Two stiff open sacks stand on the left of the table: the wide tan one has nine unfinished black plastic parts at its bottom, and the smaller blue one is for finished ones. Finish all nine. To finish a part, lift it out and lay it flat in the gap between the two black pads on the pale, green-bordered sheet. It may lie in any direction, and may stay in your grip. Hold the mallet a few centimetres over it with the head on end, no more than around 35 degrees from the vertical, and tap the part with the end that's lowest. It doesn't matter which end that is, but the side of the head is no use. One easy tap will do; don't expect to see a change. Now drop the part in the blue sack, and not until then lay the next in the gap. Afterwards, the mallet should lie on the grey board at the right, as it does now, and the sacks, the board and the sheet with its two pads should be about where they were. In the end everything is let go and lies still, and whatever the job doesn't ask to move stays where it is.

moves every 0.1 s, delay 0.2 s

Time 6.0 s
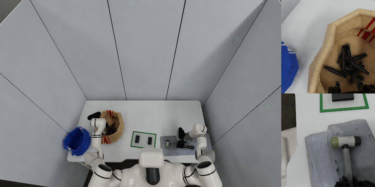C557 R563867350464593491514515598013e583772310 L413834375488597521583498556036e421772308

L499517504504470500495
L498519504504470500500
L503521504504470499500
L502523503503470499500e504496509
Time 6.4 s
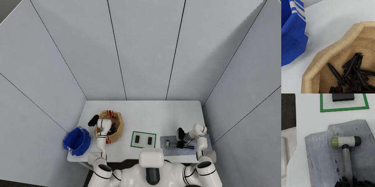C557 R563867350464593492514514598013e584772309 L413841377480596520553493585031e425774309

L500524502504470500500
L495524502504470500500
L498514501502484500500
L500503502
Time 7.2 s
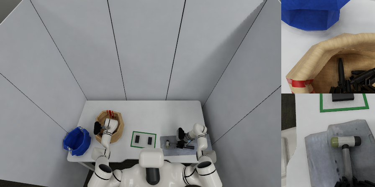C557 R563867350464593492514514598013e584772309 L413853378473595513499486599030e429772313

R500494501 L493509500
R500487501 L486518499
R500479499 L485523498
R501475498 L488524499e491492506
R502473499 L493519501e492491508
R502471499 L492512503
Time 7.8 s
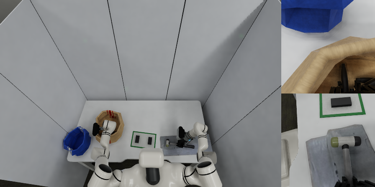C557 R562860351464593492515514598013e584773307 L408860378472595513499486599030e428772313

R502483500 L496507502500500500489
R502495500 L500504501500501500489
R502500499 L500503500500501500485
R502500499e506497501 L501502500500500500491e492494504
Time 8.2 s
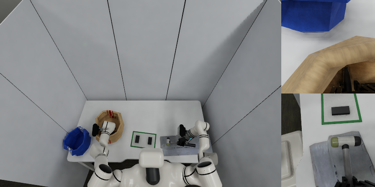C557 R562852351464593492515514598013e586773306 L406865378472595513499486599023e427769316

R502500499e506497501 L501502499499500500495e492494504
R503499500
R503500500
hold
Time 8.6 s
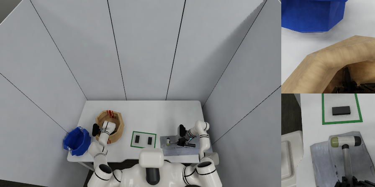C557 R562852350464593492515514598013e587772306 L406865379472595513500486599015e425768317

L501501499500500499506
hold
hold
hold
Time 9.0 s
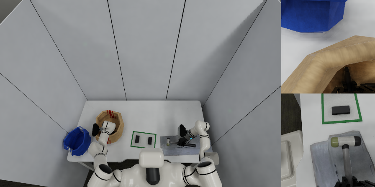C557 R562852350464593492515514598013e587773306 L406865379472595513500486599015e425767317

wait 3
R494499504506497501490 L511493503500501500500
R488498509513494501490 L522485507499503500500
R478498513521492501490 L522477513498518501500
R471497517527490502490 L516472516497530501500
R468496518529489503490 L508471513496532501500e478489500
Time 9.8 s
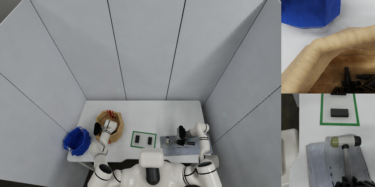C557 R560851354465594503508500600013e586775300 L412862380474596514507488599015e425767317

R469496519528490503490e498508455 L504472510496531501500e478486502
R468495520528491503490e502503459 L501472506496531501500
R472493523529491502490 L499474500496532502500
R473494525529491502490 L497477495496532501500
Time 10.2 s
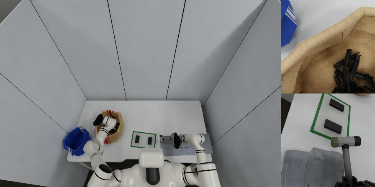C557 R547849363460585534489459591013e582780283 L418850385482596519553494584015e418764317

R465493524529490504490e506498483 L495478492496532501500
R465493525528492504490e516496498 L492479489496531502500
R472493528528493503490 L493479488496531501500
R471492533528492503490 L492480486496532501500
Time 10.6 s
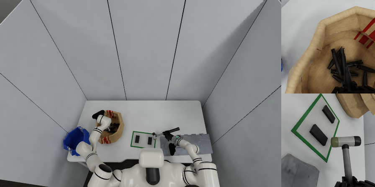C557 R532847373450563559475424560013e581780274 L419841382491598520588499548015e409759315

R463491537530491504490 L491481485496531502500
R463491526522494505490e452508523 L492481485496531502500
R461487514515496507490e469504516 L493481485495532501500
R473488507507499507490e486501509 L492481485495532501500
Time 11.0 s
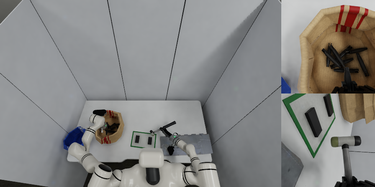C557 R527847383444546569466411531013e579781279 L417834376499599517600501499015e401753313

R491495502500501504490 L492480485496531502500
R497498500 L493479485496531502500
R499498501 L494479485496532502500e496487503
L495487492498518501500e499494502
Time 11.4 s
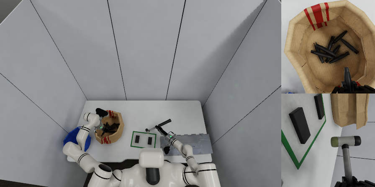C557 R518844386440536572471407522013e573782283 L415825368505600508584501446015e396746312

Re505499501 L497496498499503501500
Re505499501
R501498501
hold
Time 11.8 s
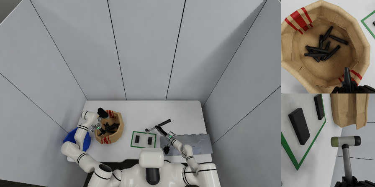C557 R518844385440536572471407522013e574782283 L414822366505600505574500433015e395744312

R499498500
hold
hold
hold
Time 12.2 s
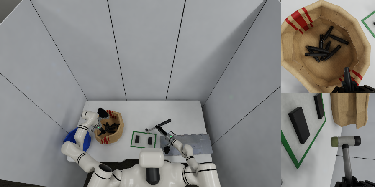C557 R519844386441536572471407522013e574782283 L414822367504600505574500433015e396744313

L516500500501500499500
L532500500503500498500
L552500500504502496500
L561501499505501495500
L567503499505502495500
Re508499503 L568505500505503495500
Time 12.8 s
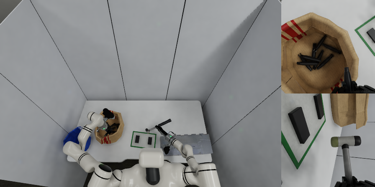C557 R519844386440536572471407522013e575782283 L428822366507599509576501435015e398747313

Re509498504 L568510501505502495500
R504500503 L567515501505502495500
R504501503 L564524500504502496500
L562531499503502497500e539529504
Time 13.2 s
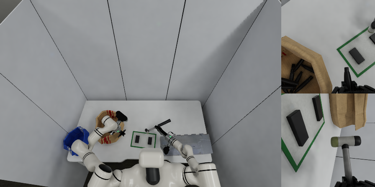C557 R518843385440535572472407522013e576781283 L454825365513598516576500435015e406755316

L555539499502501498500e540529500
L551545498
L546549498
Re507498503 L545549498
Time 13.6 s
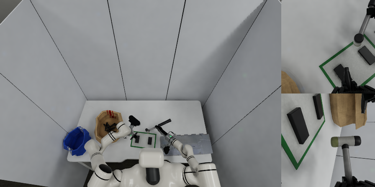C557 R518843386440535572471407522013e577781284 L476840364515597520575501434015e421765317

Re508498504 L533544498
R503500501 L522539498
R493502497500499500490 L510527499
R481502493499498501490 L505516498e503498503
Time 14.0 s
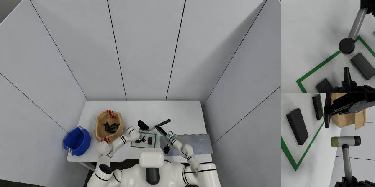C557 R519844386440536572471407522013e578781285 L491861364516597520575501434015e435771316

R474503491498497501490 L503510500e499495506
R472502491499497501490 L500508503
R483501495 L500504503
R493500497
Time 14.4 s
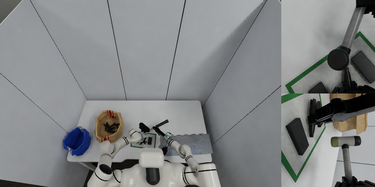C557 R512845383438536570471407522013e577781285 L492867363516597519575501434015e438771316

hold
hold
hold
hold
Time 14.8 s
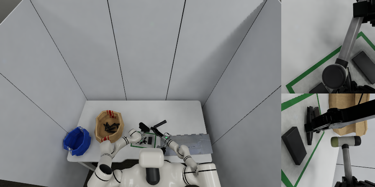C557 R509845382437536569471407522013e575782285 L492867364516597520575501434015e438771317

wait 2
R507522496497501494490
R514544492493501489490
R503512499498500498490
R486466509506498508490
R488470507505498507490
R497490502502500503490
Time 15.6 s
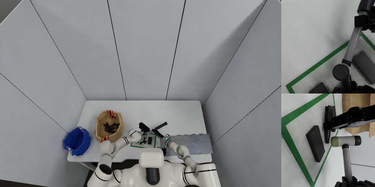C557 R511850382439541568467409525013e574781286 L492867364516597520575501434015e438771317

R504503500
hold
R498499499
hold
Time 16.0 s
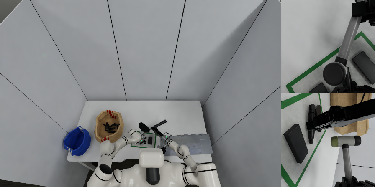C557 R509845383438536569471407522013e574782285 L492867364516597520575501434015e438771317

hold
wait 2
R507499503 L497485499
R514499505500501499490 L493470499
R525497509501502498490 L482452500
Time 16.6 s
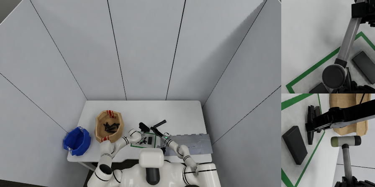C557 R509845383437536569471407522013e574782285 L492866363516597519575501434015e437770317

R531496510502503499490 L471443499
R522499507502503499490 L463440500
R507501501 L460442499
R499501498e505499503 L453447498500498500500
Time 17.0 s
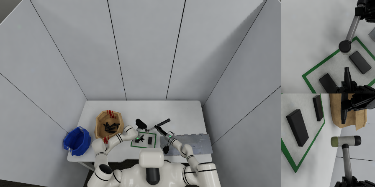C557 R518844386440535572471407521013e578781285 L485846363517597519575500433015e425766319

Re506498504 L447452497500495501500
R504499503 L438464495500490502500
R504500502 L435472494500487501500
R500499501 L429485492499483502500
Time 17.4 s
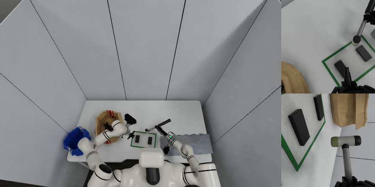C557 R518844386440535572471407522013e579781285 L466824362517597520578499438015e409756317

L427493492498480502500
L427499491498479502500
L427501491498478502500
L428502491498478501500
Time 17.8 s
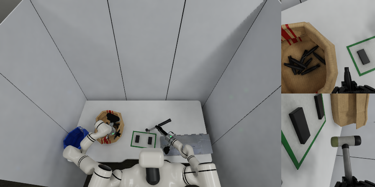C557 R518844386441535572471407521013e580781285 L435818361509597523593501463015e394750305

L428501492499478501500e488496470
L429501491499478501500e491497475
Re505498504 L430503489498478501500
Re506498504 L430501491498478501500
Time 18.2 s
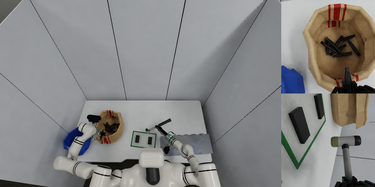C557 R519844386441535572471407521013e580781286 L409818360501597523599501490015e388748294

R502500501 L430500492499478501500
L431501493499479501500
L431503492499480501500
L445516496500486501500
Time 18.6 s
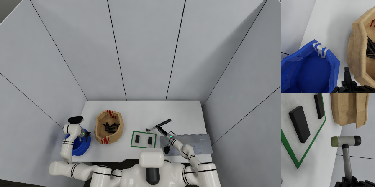C557 R519844386441535572471407522013e581780286 L380819358493598519598502522015e385745290

L459530499500491501500
L482523500500496500514
L497508502500499499512
L501500504501501500507
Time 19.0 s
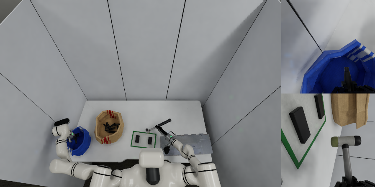C557 R519844386441535572471407521013e581780286 L359826356488598517592504539017e386744292

L501500502
hold
hold
hold
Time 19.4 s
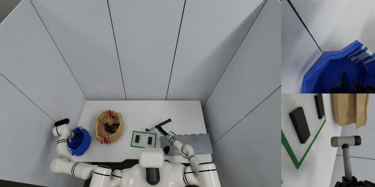C557 R519844386441535572471407521013e581780286 L359827357488598517592504539026e386745293

hold
L507486504500498499500
L515473508500496499500
L535477520501487496500
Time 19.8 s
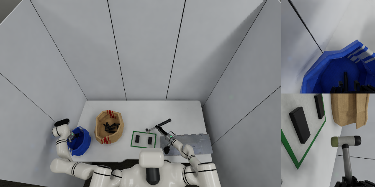C557 R519844386441535572471407521013e581780286 L360826356489598516591504541026e386745294

L552488528501477492500
L561501531500474490500
L562509531500472490500
L564512530500471490500
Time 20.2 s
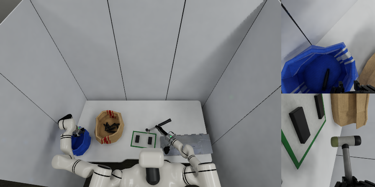C557 R519844386441535572471407521013e581780286 L375820364492599514577497564026e388744299

L564512530500471490500
L564515530500472490500
L563518528500472490500
L556532522500478491500
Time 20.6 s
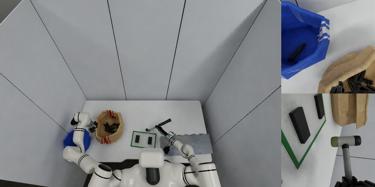C557 R519844386441535572471407521013e581780286 L400824375500599513537488592026e398751311

L549546517500483493500
L534559505499490496500e534527504
L525564499e531524501
L513541495
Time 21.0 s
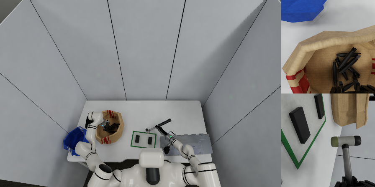C557 R519844386441535572471407521013e581780286 L420839383507599514505486599026e411758317

L507512498
L501499503
hold
hold
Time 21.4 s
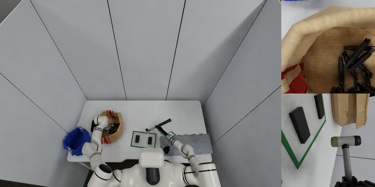C557 R519844386441535572471407521013e581780286 L425853382508599513504486599026e418764317

L499510499
L499520498
L500524498
L502524501
L504518502
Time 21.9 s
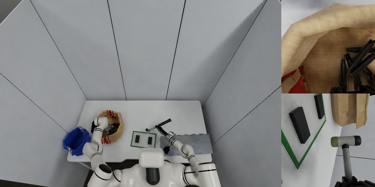C557 R519844386441535572471407521013e581780286 L424859381507599513504486599026e420764318

L504513502
L503507503500500500493
L502504502500499500493
L502502501501500500487
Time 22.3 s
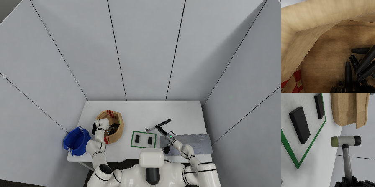C557 R519844386441535572471407521013e581780286 L424865382507599513504487599025e423763321

L502501501501500500491
L501501499500500500495
hold
hold
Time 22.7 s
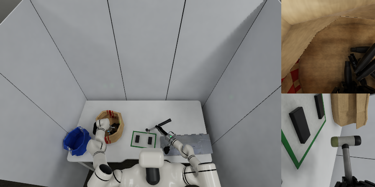C557 R519844386441535572471407521013e581780286 L425865383507599514504485599015e423763321

hold
L498486499499502500506
L495471499499504501500
L486458507501515502500
L480453510501526503500
L482459506502529504500
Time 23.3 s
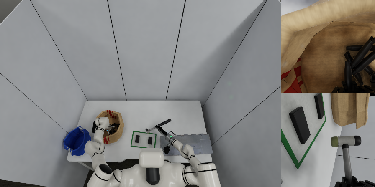C557 R519844386441535572471407521013e581780286 L425858382508599513511487598015e420763320

L490467501503531503500
L493477492501531503500
L492481490501531504500
L494483490501532503500
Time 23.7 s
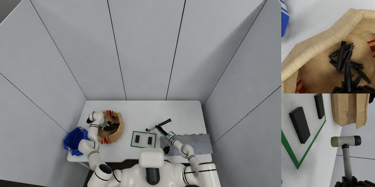C557 R519844386441535572471407521013e581780286 L420843383509599511554486583015e413757320

L494484489501531503500
L495485489501531503500
L496486489501532503500
L495486489501532504500
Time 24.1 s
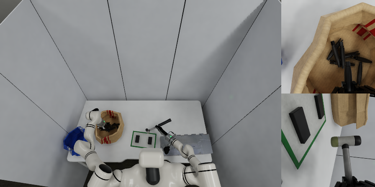C557 R519844386441535572471407521013e581780286 L418837379509599509588488546015e408755318

L495485489501531504500
L496485489501531503500
L495485489501532503500
L495485488501532503500
